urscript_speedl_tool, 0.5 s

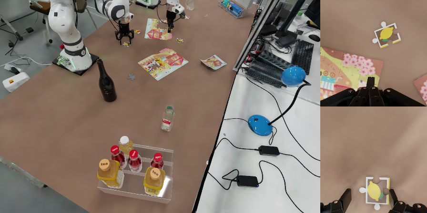R -223 856 1186, -3 100 -1, 96 3 29, 70. L 124 799 1294, 0 100 1, 20 1 -98, 0. Camera 873, 5 82 56, 100 -6 0

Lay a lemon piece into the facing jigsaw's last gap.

speedl(in_tool([0.000, 0.000, 0.001, 0.00, -0.01, -0.01]), a=5) # right
rq_move(54) # right
speedl(in_tool([-0.001, 0.000, 0.001, 0.00, 0.00, 0.00]), a=5) # left
rq_move(254) # left
